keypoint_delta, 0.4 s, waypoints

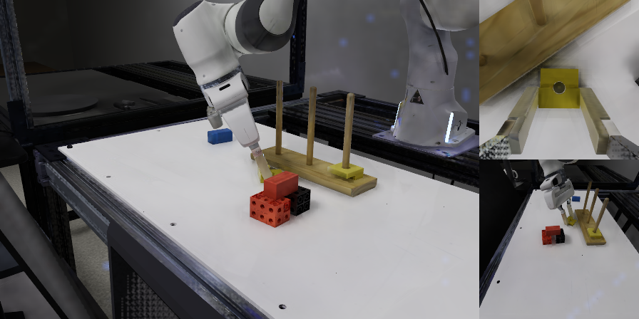R 53 334 858, 42 90 4, 10 0 -100, 50. Camera 352, 0 34 94, 100 0 0

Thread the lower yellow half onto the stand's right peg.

R501474500503499460496499542
